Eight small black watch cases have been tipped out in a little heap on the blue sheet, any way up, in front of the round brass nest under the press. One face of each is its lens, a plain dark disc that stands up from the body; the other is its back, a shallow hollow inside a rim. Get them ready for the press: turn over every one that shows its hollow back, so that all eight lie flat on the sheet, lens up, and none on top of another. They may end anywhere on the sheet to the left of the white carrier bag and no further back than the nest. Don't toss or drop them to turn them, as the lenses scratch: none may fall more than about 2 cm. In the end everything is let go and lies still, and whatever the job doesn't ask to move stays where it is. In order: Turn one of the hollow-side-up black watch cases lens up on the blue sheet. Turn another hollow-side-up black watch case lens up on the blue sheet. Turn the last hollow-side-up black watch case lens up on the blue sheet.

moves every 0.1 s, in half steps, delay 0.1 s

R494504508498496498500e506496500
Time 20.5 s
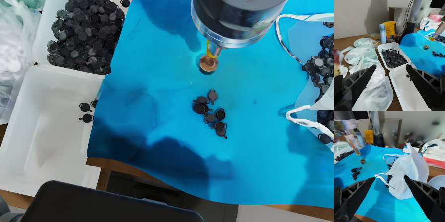C577 R597634267486559580599500517082e559636166 L399633308546558567583498444083e391635200

R477518527496484492500e522484497
R453538551493470484500e540468496
R420558567489456483500e556456497
R388574570489446485500e570444504
R359588560491442490500e575436510
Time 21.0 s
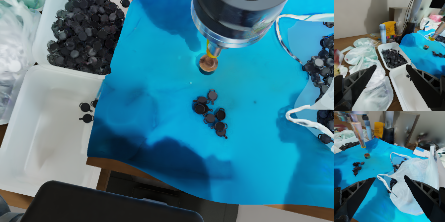C577 R585642278475565572591490540082e568629166 L399633308546558567583498444083e391635200

R336600537490442497500e573432518
R328600508490446505500e568436526
R335590481491454513500e560442529
R356576462489464515500e548450529
R387556456491474515500e536462526
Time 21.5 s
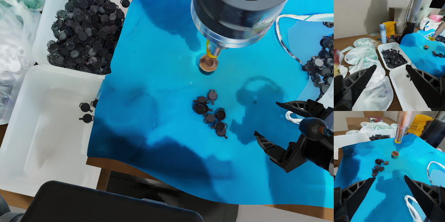C577 R546664284446567551564494577082e585614171 L399633308546558567583498444083e391635200

R430534468495484510500e521478517
R471516484496494504500e508492508
R494502496
hold
hold
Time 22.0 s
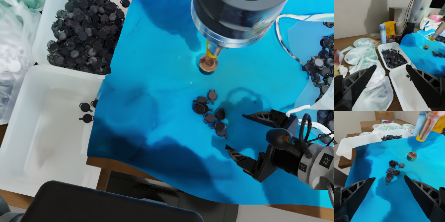C577 R534670279438565543557500582082e589610174 L399633308546558567583498444083e391635200

hold
R496504502500502500500e500504500
R487510513500508502500e494516500
R475518527504516504500e488534501
R464522536506520504500e480546503
R452520539506520506500e478554507
R442512541508518506500e477556513
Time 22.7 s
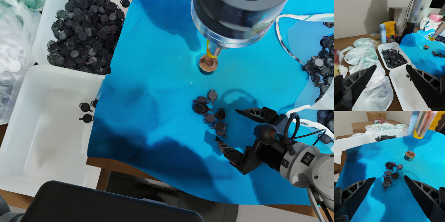C577 R529675284443564552566499575082e586617175 L399633308546558567583498444083e391635200

R442506537508516506500e479552515
R448500529506510506500e483542515
R465498518504506504500e489528513
R484496509e494512506
R494498502
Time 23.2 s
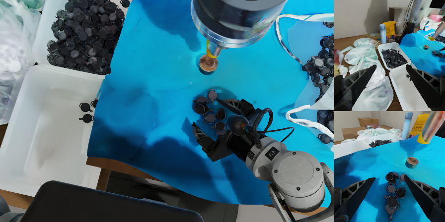C577 R519676291447559561574498567082e582627177 L399633308546558567583498444083e391635200

hold
hold
hold
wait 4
R498504502498502502460
R496510504496506502460
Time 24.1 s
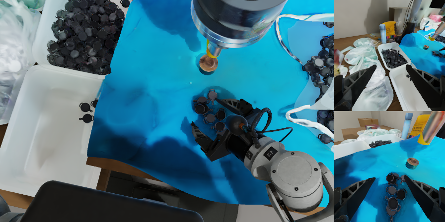C577 R518676292447559561574498567076e582627178 L399633308546558567583498444083e391635200

R498514504496508504466
R496512504496508506486
R498514504496508506495
R496514504496508504500
R496516504496506502500
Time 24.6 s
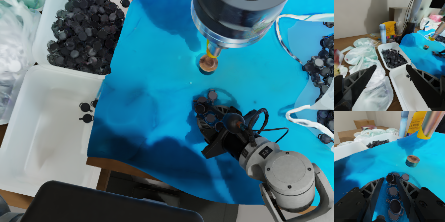C577 R517679293449558563579503562036e579631177 L399633308546558567583498444083e391635200

R496518506
R498518506
R498512504
R498508502
R500508502
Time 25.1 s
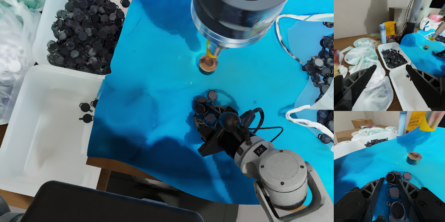C577 R516682294449559563580504560036e577633178 L399633308546558567583498444083e391635200

R500506502500500500483
R502504502500500500483
R502502502500500500490
R502502500500500500494
R500496500500500500494
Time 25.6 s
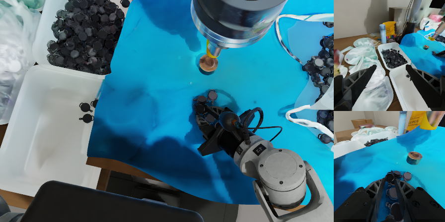C577 R516683294449559563580504560024e577633179 L399633308546558567583498444083e391635200

R500492500500500500494
R500480500500500500504
R500474498
R500470498
R500478498
R500490500
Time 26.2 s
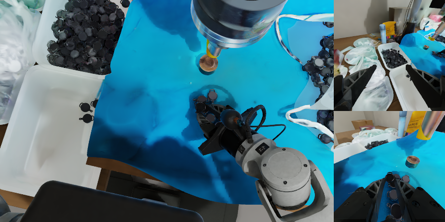C577 R516678294450559563580504560024e578633178 L399633308546558567583498444083e391635200

hold
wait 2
R499502488508488492508
R497504478515478483500
R494506472519474479500
R492506472519472479500
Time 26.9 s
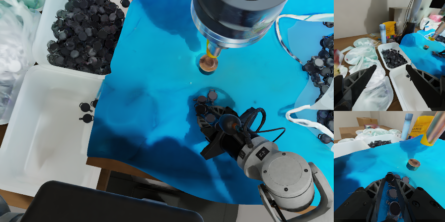C577 R516677292448558563573492568024e582628178 L399633308546558567583498444083e391635200

R492508472517472479500
R494506472519474479500
R492506470519474479500
R492506472519474479500
R493504474519472479500
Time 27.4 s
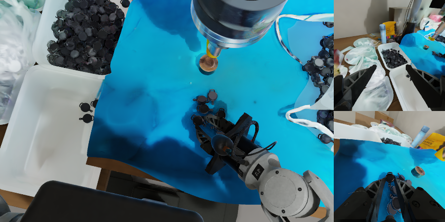C577 R514678286445557560551466579024e589618180 L399633308546558567583498444083e391635200

R495506474521472481500
R495506474521474481500
R496508472519476479500
R494506472521474481500
R492504472521474481500
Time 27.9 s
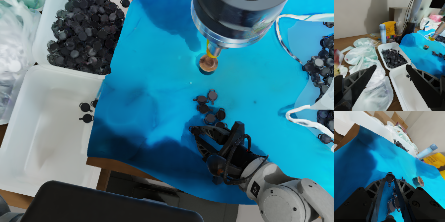C577 R513679280441557558523443579024e594609183 L399633308546558567583498444083e391635200

R497506482536460464500
R496502492553446449500
R498502496559442445500
R498500496559442445500
R500502496557444445500
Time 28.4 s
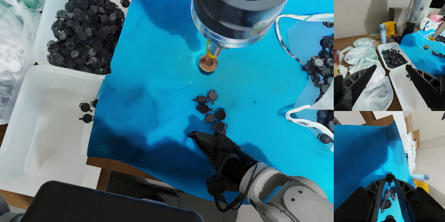C577 R512680277440556556465418545024e599602190 L399633308546558567583498444083e391635200

R498502498559444445500
R498500498559442445500
R498498498559444447500
R498498500559444445500
R498500498559444445500
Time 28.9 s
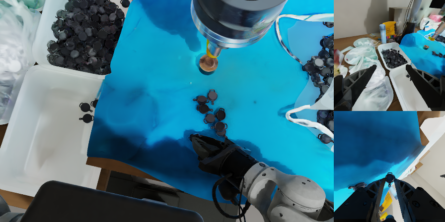C577 R512680277440557556421446470024e602597196 L399633308546558567583498444083e391635200

R500500500559444445500
R500502498559444445500
R502510498532468468500
R504520496506494494500
R512518493
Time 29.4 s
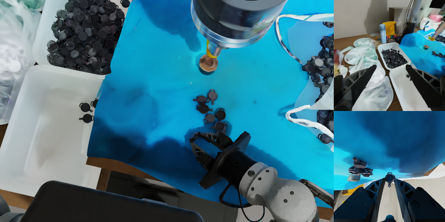C577 R512681277439557556432500427024e602597197 L399633308546558567583498444083e391635200

R515512487
R519512483496500496500
R519512483496500494500
R517512481493498490500
R517514479489498489500
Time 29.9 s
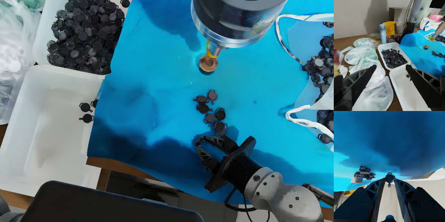C577 R516683274441558556432500427025e603591203 L399633308546558567583498444083e391635200

R511510485492500492500
R509508487492500492500
R511510487489500489500
R510508491491500490500
R506506496496500494500
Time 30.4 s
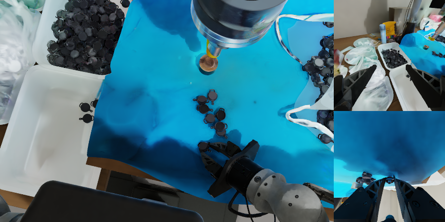C577 R519685271445567551432500427024e604584210 L399633308546558567583498444083e391635200

R504506496496500494500
R504504498498500496514
R502502500498500498511
R502500500500500500506
hold
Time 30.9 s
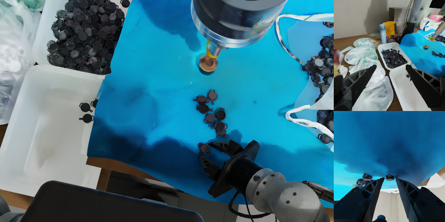C577 R519686270447569549432500427035e604583211 L399633308546558567583498444083e391635200

R502492498
R504482500
R502478498490510509500
R502478498483522515500
R500476498481526517500
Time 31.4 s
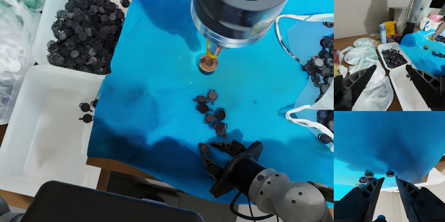C577 R520683270447570549428494431035e603578214 L399633308546558567583498444083e391635200

R502476498481526519500
R500484498466546534500
R500494498449568547500
R498496502445574551500
R498496502445576551500
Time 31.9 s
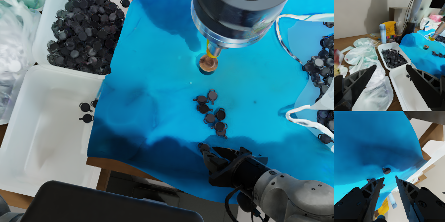C577 R520680269447570548415452477035e602574213 L399633308546558567583498444083e391635200

R498496502445576553500
R498496502445576553500
R500496504445576551500
R498496502445574551500
R498496502445574551500
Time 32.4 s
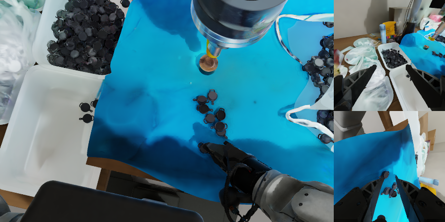C577 R520679269447570548462430560035e603576208 L399633308546558567583498444083e391635200

R498496502445576551500
R498496502445576551500
R500498500445576551500
R500498500445576551500
R500498500445574551500
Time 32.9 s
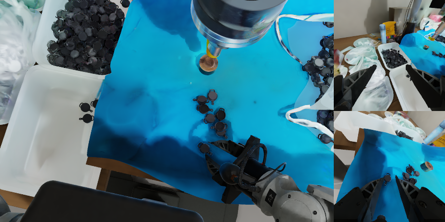C577 R520679270447569549545475586035e603578205 L399633308546558567583498444083e391635200

R498496502470542528500
R500498502492510504500
hold
hold
hold
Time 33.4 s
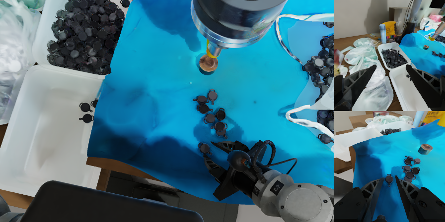C577 R520679270447569549568500574035e603579204 L399633308546558567583498444083e391635200

hold
R498500504500498500500e500506498
R495502520504492504500e502524492
R496504542508486506500e503548486
R503504562510482505500e501568482
R508500574510480507500e499580484
R512496579510482505500e494586492
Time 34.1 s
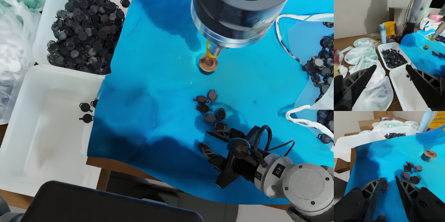C577 R518679277437564544558501582035e603589202 L399633308546558567583498444083e391635200

R516494575508484506500e490584499
R518492563504488506500e488576503
R517496549502494504500e488560505
R512494535502496504500e492538504
R507498516e496516504
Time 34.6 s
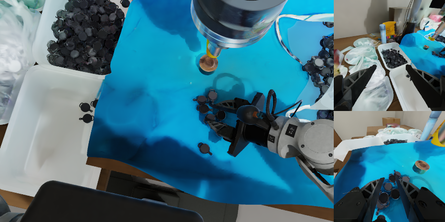C577 R520678292429559538547500588035e601607201 L399633308546558567583498444083e391635200

R506500508
hold
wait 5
R498512500
R494522500
R494518500
